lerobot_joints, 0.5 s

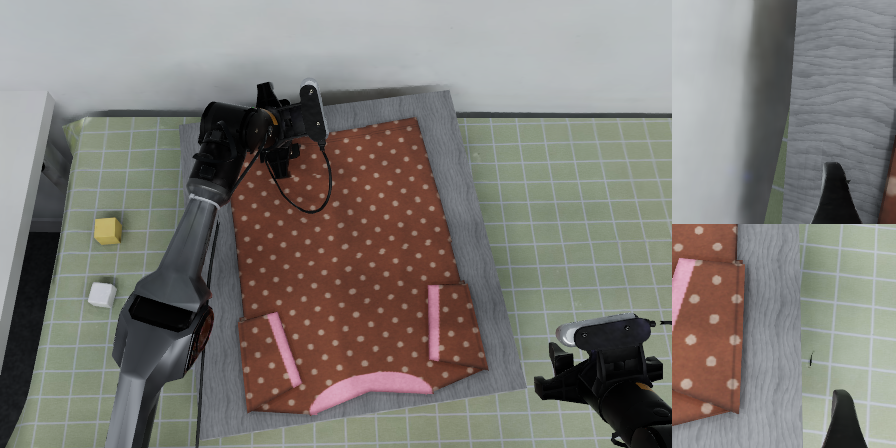R joints 6 53 -39 2 42 -6, 252 -269 216, 59 11 -80, 19 -98 0, 43. L joints -14 151 -153 -9 64 65, 605 114 123, 45 -24 -86, -89 -22 -41, 37. Camera 91 23 1005, 38 1 -93, 3 -100 0
{"right_j1.pos": 6.4, "right_j2.pos": 53.4, "right_j3.pos": -39.1, "right_j4.pos": 1.9, "right_j5.pos": 41.8, "right_j6.pos": -6.4, "right_grip.pos": 43, "left_j1.pos": -14.3, "left_j2.pos": 150.7, "left_j3.pos": -152.9, "left_j4.pos": -8.7, "left_j5.pos": 64.3, "left_j6.pos": 64.9, "left_grip.pos": 37}

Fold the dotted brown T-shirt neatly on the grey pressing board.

{"right_j1.pos": 6.4, "right_j2.pos": 53.4, "right_j3.pos": -39.1, "right_j4.pos": 1.9, "right_j5.pos": 41.8, "right_j6.pos": -6.4, "right_grip.pos": 44, "left_j1.pos": -14.4, "left_j2.pos": 151.1, "left_j3.pos": -153.6, "left_j4.pos": -7.9, "left_j5.pos": 66.3, "left_j6.pos": 64.9, "left_grip.pos": 25}
